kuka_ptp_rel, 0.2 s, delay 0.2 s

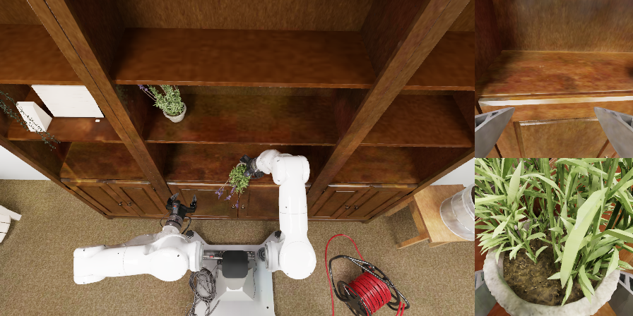R joints 27 -91 -85 -85 47 -16 -4, 556 -74 43, 37 33 -87, 56 67 49, 85. L joints 135 -6 -67 -127 -52 -31 40, 361 255 70, 92 -15 -36, -14 -99 6, 86. Camera -148 -3 1350, 50 -1 -86, 0 -100 1

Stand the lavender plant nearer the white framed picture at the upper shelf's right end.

R: PTP_REL {A1 -0.18, A2 0.09, A3 0.02, A4 0.06, A5 -0.01, A6 0.00, A7 -0.10}
R: GRIP(44.8)
